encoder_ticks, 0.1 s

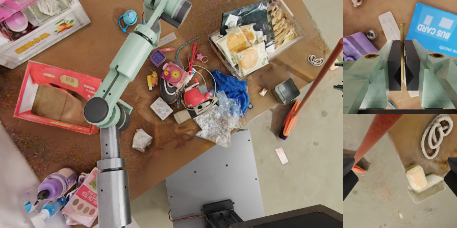R joints 117 -50 -86 -118 53 120 -52, 396 -453 79, 27 -1 -96, 96 -2 27, 75. L joints 12 82 -28 -38 -71 89 -129, 645 238 59, -1 0 -100, 100 -4 -1, 4. Camera 352 299 960, 1 -10 -100, -17 -98 9
3381,1476,1067,711,2655,3416,1457,75,2181,2986,1733,1614,1243,3064,583,4

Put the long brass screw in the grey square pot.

3381,1476,1067,711,2655,3416,1457,75,2172,2981,1729,1606,1238,3077,580,0
